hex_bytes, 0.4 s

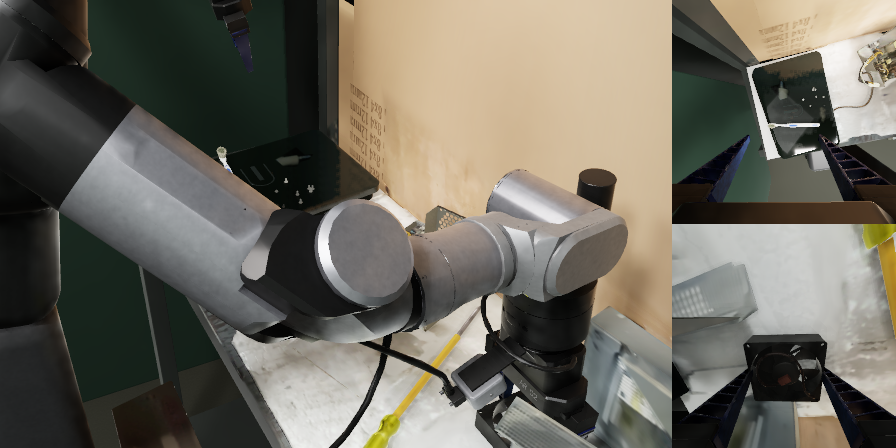R 222 698 591, -1 100 -5, -45 4 89, 90. L -145 472 1144, 25 97 7, 28 0 -96, 102. Camera 716, 0 57 82, 100 0 0

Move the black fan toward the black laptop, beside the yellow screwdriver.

7FA81B75B7FC7FA7F8889800800800800800800002
